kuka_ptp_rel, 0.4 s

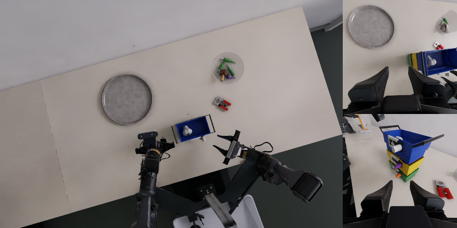R joints 28 81 -5 -22 -42 8, 200 -99 112, 54 68 -50, 79 -62 0, 45. L joints -24 80 -61 -3 55 -17, 290 172 218, 33 -16 -93, -10 -99 14, 49. Camera 339 94 1481, 4 -1 -100, -28 -96 0

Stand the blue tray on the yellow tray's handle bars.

END
